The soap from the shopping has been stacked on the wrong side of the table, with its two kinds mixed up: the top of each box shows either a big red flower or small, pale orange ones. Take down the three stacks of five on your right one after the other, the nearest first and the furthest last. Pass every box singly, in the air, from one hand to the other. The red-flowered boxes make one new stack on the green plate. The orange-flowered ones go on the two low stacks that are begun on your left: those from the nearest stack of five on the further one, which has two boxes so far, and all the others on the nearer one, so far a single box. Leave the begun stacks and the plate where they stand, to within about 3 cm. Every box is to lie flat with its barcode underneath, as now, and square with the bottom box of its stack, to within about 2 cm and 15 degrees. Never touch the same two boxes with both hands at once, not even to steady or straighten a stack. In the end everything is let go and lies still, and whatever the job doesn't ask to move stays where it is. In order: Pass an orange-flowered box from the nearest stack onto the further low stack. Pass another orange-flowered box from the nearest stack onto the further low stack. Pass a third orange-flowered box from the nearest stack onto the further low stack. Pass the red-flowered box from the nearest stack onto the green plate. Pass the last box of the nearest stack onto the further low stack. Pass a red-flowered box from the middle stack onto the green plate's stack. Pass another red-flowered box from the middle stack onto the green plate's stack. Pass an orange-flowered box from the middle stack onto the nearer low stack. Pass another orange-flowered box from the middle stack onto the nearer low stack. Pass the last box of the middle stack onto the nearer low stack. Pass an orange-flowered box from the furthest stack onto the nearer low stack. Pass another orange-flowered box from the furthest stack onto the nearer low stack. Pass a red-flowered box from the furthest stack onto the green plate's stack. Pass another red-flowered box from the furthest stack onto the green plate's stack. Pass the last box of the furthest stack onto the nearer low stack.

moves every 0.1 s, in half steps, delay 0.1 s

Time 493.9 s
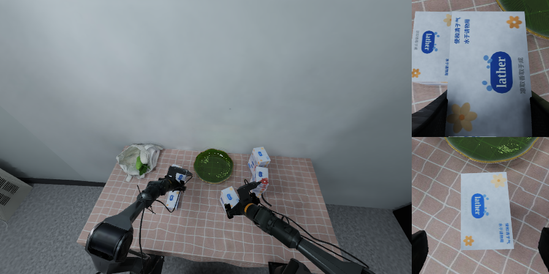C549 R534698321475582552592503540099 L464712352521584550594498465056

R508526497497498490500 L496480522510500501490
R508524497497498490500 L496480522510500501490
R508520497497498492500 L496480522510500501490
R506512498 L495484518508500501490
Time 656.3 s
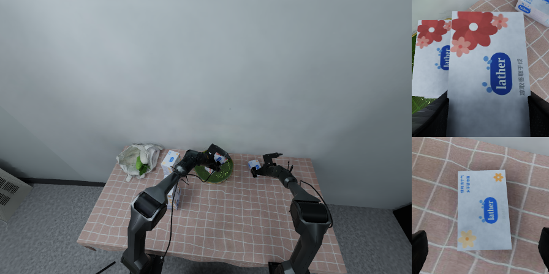C549 R580725378487583555598502521099 L513696372543582538570497428054

R504518496 L491488513
R504518496 L491488511
R504514496 L493490509
R502510496 L494492506
R502506496 L498494504
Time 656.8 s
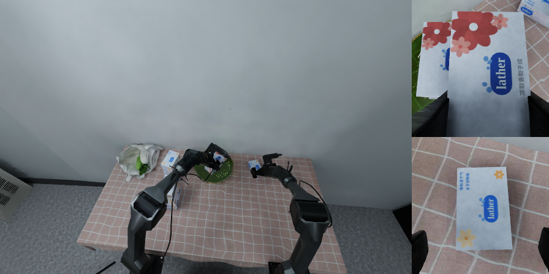C549 R580727378487583554598501521099 L512695373543582539570497429054

R502504498 L498496502
R502504498
R502504496
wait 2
R500512500 L497500516
R498524504 L492500533
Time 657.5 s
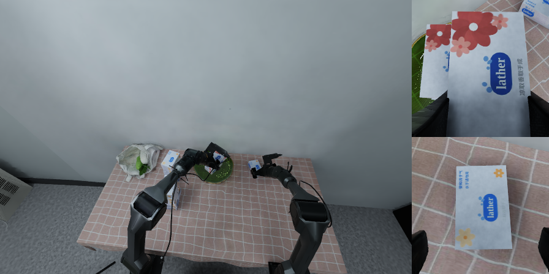C549 R580727378487584554598501522099 L512694374543581540570498429054

R499532508 L489506547
R497536508 L490512549
R495534508 L491526547
R493534511502500502500 L495536544
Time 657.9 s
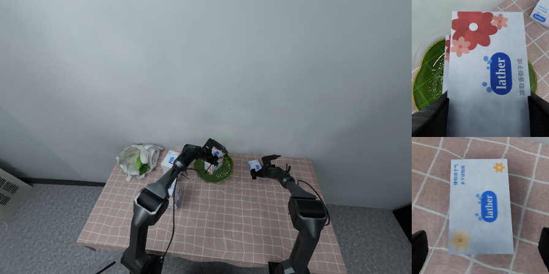C549 R581733379488584553598500522099 L510695382542581541570499429054

R493530511502500504477 L498536532
R491526511502500502477 L501530520
R490518507502500502488 L505520510
R492510507 L506512506
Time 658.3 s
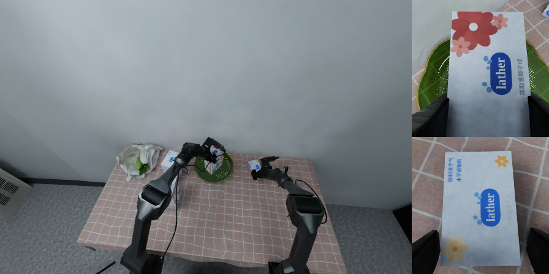C549 R581738380488583554598501522077 L509700386541582540570499429054

R492504505502500502460 L506506504500500496525
R492502503500500502460 L504504504502500496525
R492502501500500502460 L504504504502498496521
R492502501500500502460 L504506502
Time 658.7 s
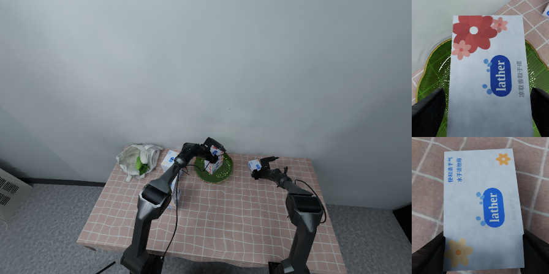C549 R581738381487583555598500522056 L509700387542581541570500428077

R492500501500500502460 L502508498
R494500500500500502460 L502510496
R496502500 L502510496
R496488498500496500490 L497494492
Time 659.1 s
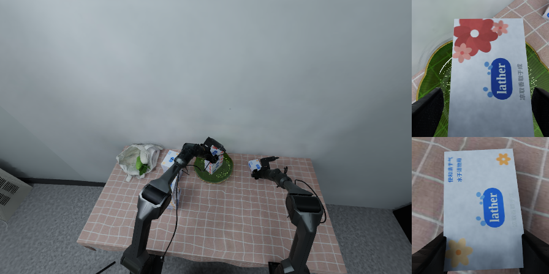C549 R581738381487583555598501521055 L509701387543581541570499429078

R494474498500494500490 L493478490
R481450487502482498490 L489462481500508500522
R468426480504470496490 L484452473502516502522
R454414473508462493490 L483454465504524504513
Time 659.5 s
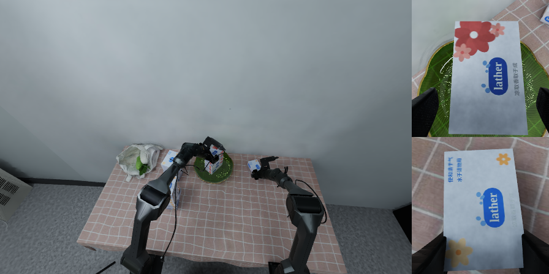C549 R579734379484583553596501527055 L508696386544580540569499427098

R445416468510460493490 L487462461506528506500
R450434470508466493490 L491474465504526504500
R445442466506464494490 L493478460504526504500
R441442462508464495490 L493478456504528506500
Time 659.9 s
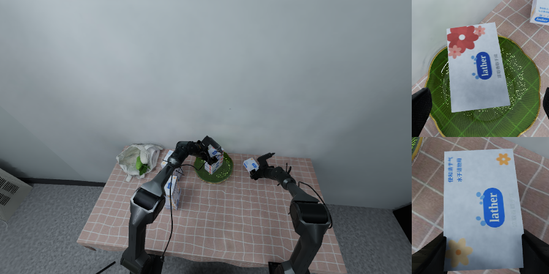C549 R571724375476582552589497545055 L506690381549579538558503419099

R447446466508468495490 L495482460504526506500
R443446464508466493490 L495482458504526506500
R437444463508466495490 L495484454506528504500
R443448466506468496490 L495486458504524504500
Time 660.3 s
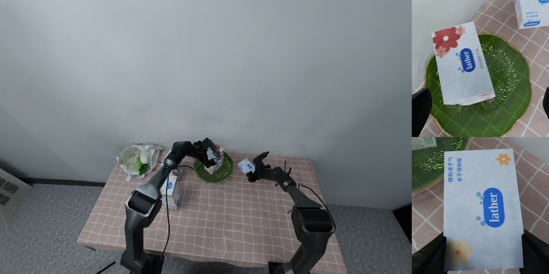C549 R562717370469581550580494560055 L505687375552578534546508412099

R441450462506466494490 L497486456504526504500
R439448458508464493490 L497486454504528504500
R445452464508468493490 L497488456504526504500
R443452462508466493490 L499488454504528504500
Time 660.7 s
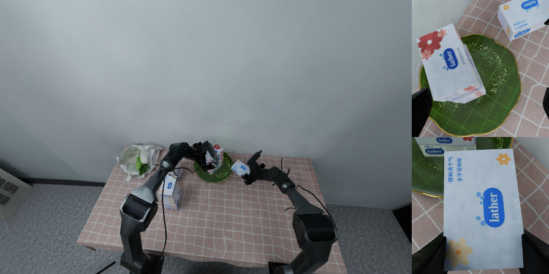C549 R553711364463580546568490573055 L504684369555578530533512407099

R439452458508464493490 L498488450504528504500
R445456464508468495490 L499492454504526504500
R441452462508466495490 L498492452504528504500
R437448463510464495490 L500492448504528506500
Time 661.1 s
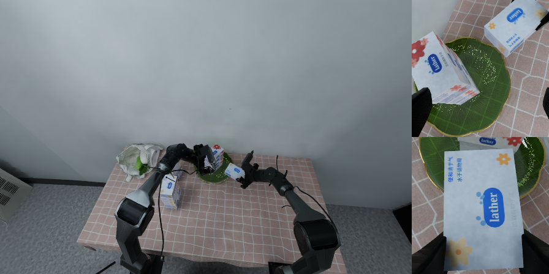C549 R544707358457581540555488583055 L504682363558577526521517404099

R446450470510468495490 L501494454504526504500
R448452474510466495490 L502494450504526504500
R454456479510466495490 L504496448504528504500
R458460481510468495490 L504498450504526504500
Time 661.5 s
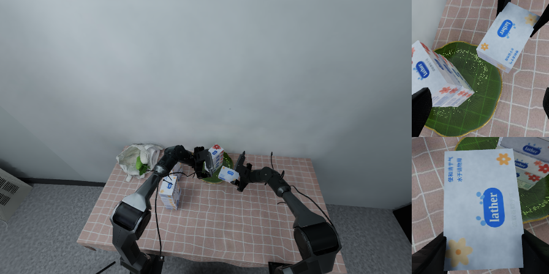C549 R535703354452581534539484591055 L503680357559577522508521403099

R463466485510470495490 L511502453504526504500
R469472488510472495490 L515506457502526504500
R475476492508474495490 L517508461502524504500
R480480495508476495490 L515508463500522504500
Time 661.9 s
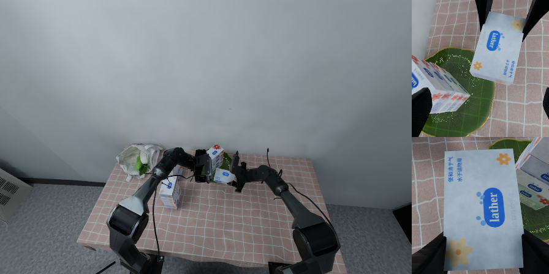C549 R530699352449581530524480595055 L504680352561577518497525403099

R486484497506482498490 L512506469500516502500
R490486499504484498490 L510508479498512502500
R490486499504484498490 L511512485496508500500
R488486499504482498490 L511516487496506500500
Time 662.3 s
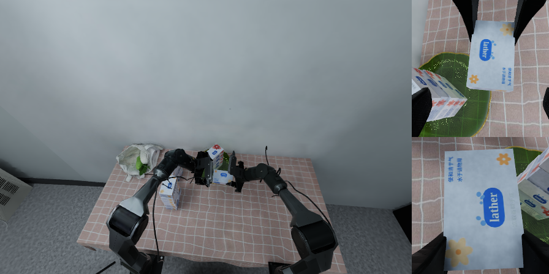C549 R528699352448581526516479596055 L505681350561578516492527404099

R490486499504484498490 L513520489496506500500
R492486501504488500490 L511520489496504502500
R494488500504492500490 L510514493
R496486500 L508514495
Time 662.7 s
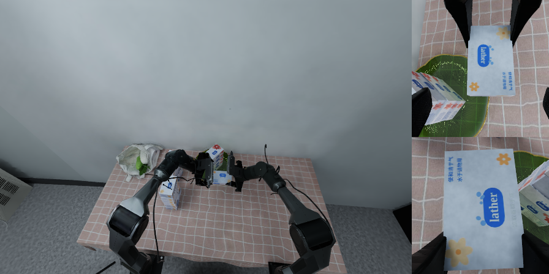C549 R527699352448582524510478597055 L506681349561577515491526404099

R496486500 L506514496
R496486500 L504514496
R496488500 L504512496
R498490500 L504510496
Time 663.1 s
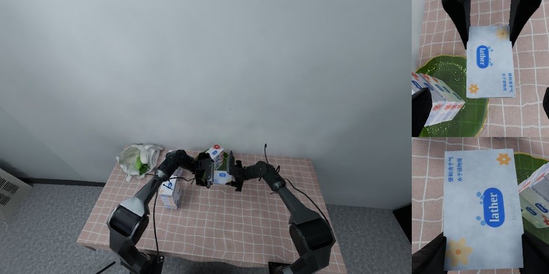C549 R527698352447581524509477597055 L507682349561578515490526404099

R498494498 L502508496
L502504496
hold
hold
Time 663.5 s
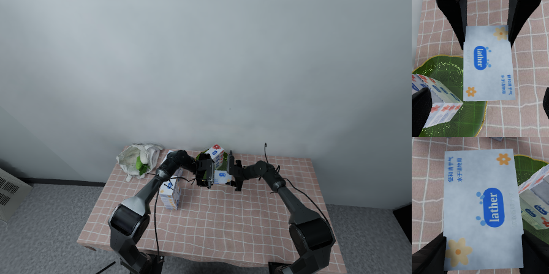C549 R527698352447581524508477597055 L507683349561578514490525404099

hold
hold
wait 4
L508518503
L518536505498498498500
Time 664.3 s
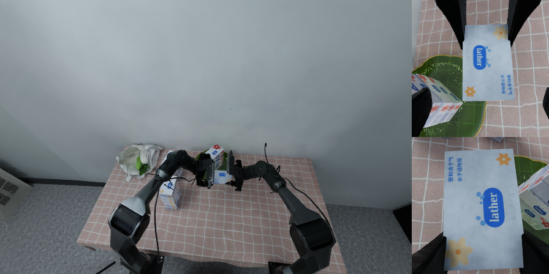C549 R527697352447581524508476597055 L507683349561578514490525404099

L527558510
L531570516498498494500
L529556516500498494477
L525540514500496494477
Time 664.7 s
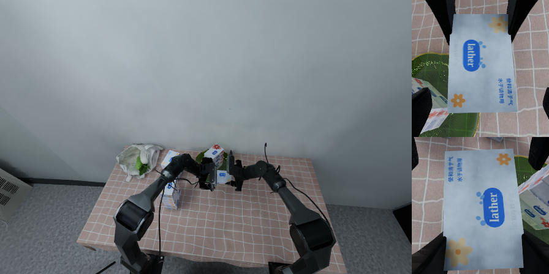C549 R527697352447581524508476597055 L511695349561579511490521403090

L519518511502496494487
L515508509502498496500
L511502507504498496460
L506498506504498496460
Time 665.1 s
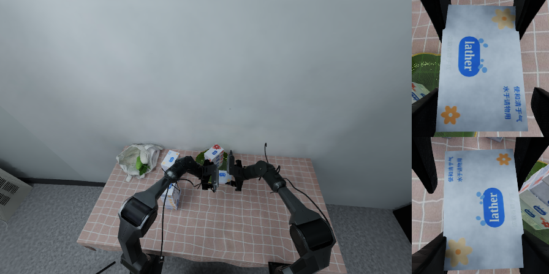C549 R527698352447581524508477597055 L513698351561578512492521403064

L506496504502500496460
R502498504 L506494500502500498460
R500498504 L504494500502500498460
R500498504 L504494502502500498460
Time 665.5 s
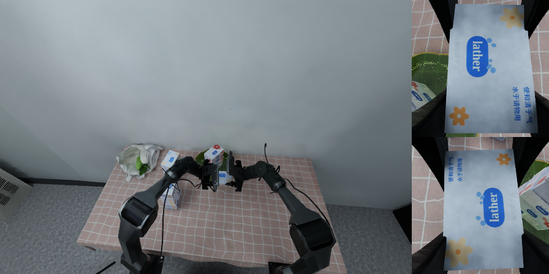C549 R527698351447581523507477597055 L513698351561578513493522403060

R504498504500502500540 L504494500
R508498503500502500540 L504494500
R514496501500506500539 L490492499500494496490
R520498501500510500518 L474492500500486496490
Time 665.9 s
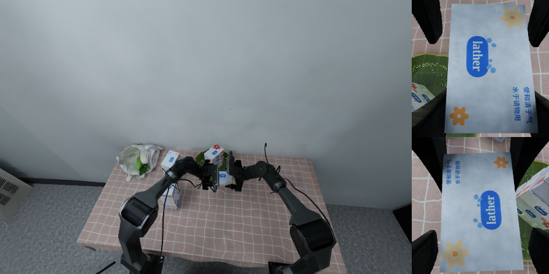C549 R527697352447581524508476597096 L513699350562578512492521402060

R526500498498514500500 L458484495498472496490
R530504496496516500500 L446474496500460494490
R530506494496516498500 L443466492497452492490
R532506494496516498500 L443464490497448492490
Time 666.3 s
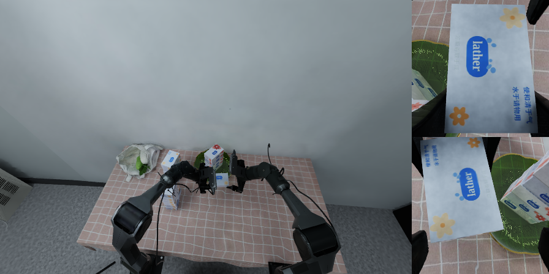C549 R530695351448580529515475596099 L507698346560578519508517402060

R532506494496516498500 L445464486497448492490
R531508492496514496500 L443464484500448494490
R531508492496514496500 L445466482500448494490
R531508492496514496500 L446466480500448494490
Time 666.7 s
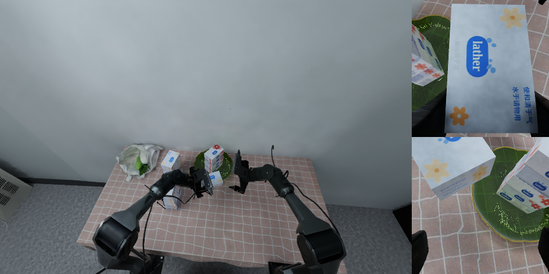C549 R533693350450580533523475594099 L499694342556577532535513407060

R531506492496516496500 L448464478498450494490
R531506490496516496500 L448464478500450494490
R531506490498516496500 L448464478500450494490
R531506490498516496500 L448464480500450494490
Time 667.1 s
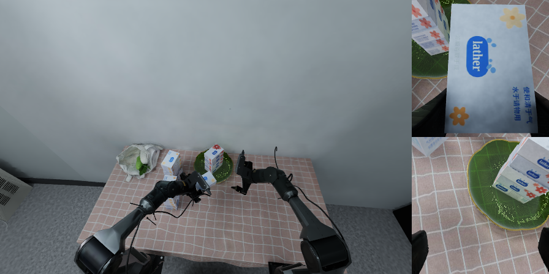C549 R537692349453580537530475592099 L491690336547578542559508419060

R531506490496516496500 L448462480502448494490
R531506492496516496500 L448462478502448494490
R531508490496516498500 L448464476500450494490
R531508490496516498500 L446464476500450494490
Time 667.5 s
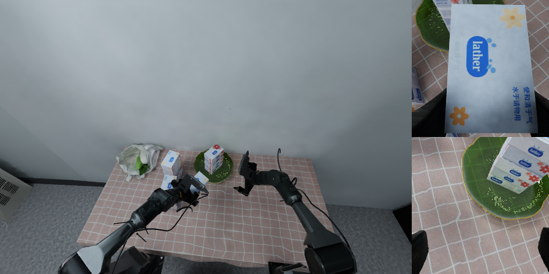C549 R541691348456580541538475589099 L484686330536578551578505438060

R531506490496514496500 L446464474500450494490
R531506490498514496500 L446464474500450494490
R529506490498516496500 L446464476500450494490
R529508490496514496500 L448466478502454494490
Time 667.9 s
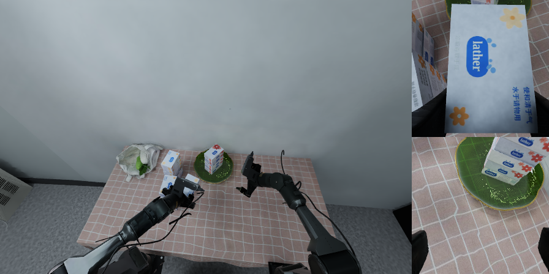C549 R544689346459580544545475586099 L477683324523580555592501461060

R523508492496512496500 L461468489504464496490
R522510492496510496500 L466470495506472496490
R520510493496508496500 L470472500506476496490
R520510493498508496500 L472472502506478496490
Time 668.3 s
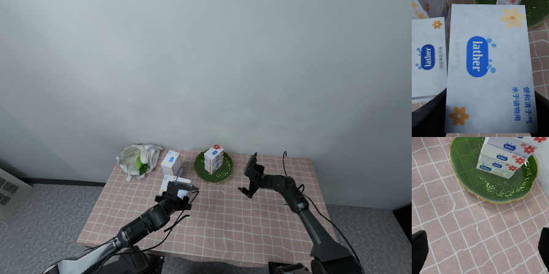C549 R546689345462580546549476584099 L471682321514581557597499477060

R520510495498508496500 L474474504508482495490
R516512497498506496500 L482474505508486497490
R516512497496506496500 L485478513510492497490
R516512497496508496500 L483482519508496497490
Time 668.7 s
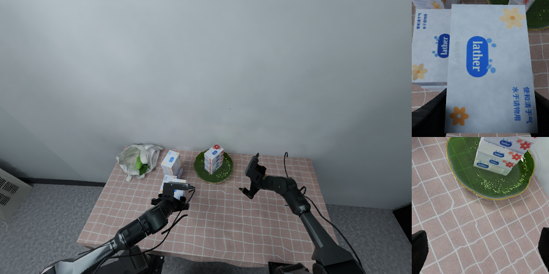C549 R548688344463580547552475582099 L468681319510582557599499485060

R518510495496508496500 L482482523510498497490
R516512495496508496500 L484484521508500499490
R512512495498506496500 L491486517508500497490
R510512497 L495486514508500497490
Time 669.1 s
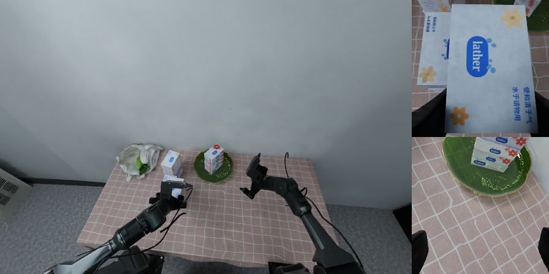C549 R549688344465580548555476580099 L466681321509582557599499486060

R508512497 L499486512508500497490
R508512497 L499484512508500497490
R506514498 L499484512508500497490
R504512498 L497486512508500499490
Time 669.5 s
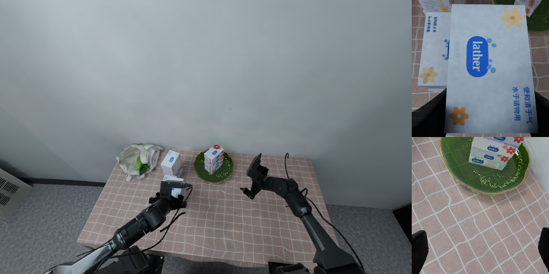C549 R550688343466581549556475579099 L466681321510581557599498486060

R504508500 L499486510508500499490
R502504502 L499488508506500500490
L498492506
L500494504
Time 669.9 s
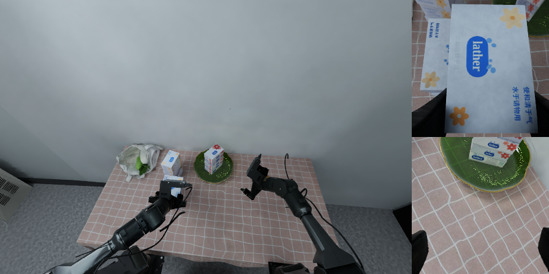C549 R550689343467581548555475579099 L466680322510580559599498486060

L500496502
hold
hold
hold
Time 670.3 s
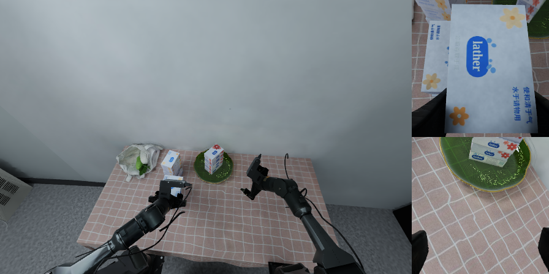C549 R550689343467581548555475580099 L466679323510580560599498486060

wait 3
L489500509
L477502520
L470504526
L472508528
